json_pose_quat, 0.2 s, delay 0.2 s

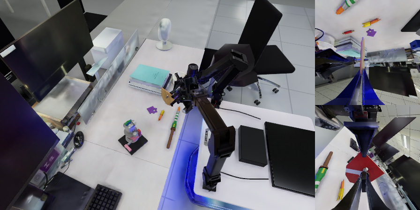R 291 -123 208, 45 89 0, 59 -30 75, 10. L 285 -57 236, 62 -38 -69, 51 86 -1, 4. Camera 201 627 1023, 16 -60 -79, -97 -26 0
{"right": {"position": [0.291, -0.123, 0.208], "rotation": [0.090, -0.397, -0.587, -0.700], "gripper": 0.010}, "left": {"position": [0.285, -0.057, 0.236], "rotation": [0.379, 0.241, 0.887, -0.109], "gripper": 0.004}}

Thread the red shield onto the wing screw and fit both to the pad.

{"right": {"position": [0.298, -0.124, 0.212], "rotation": [0.364, -0.595, -0.357, -0.622], "gripper": 0.000}, "left": {"position": [0.285, -0.056, 0.236], "rotation": [0.380, 0.240, 0.887, -0.107], "gripper": 0.000}}
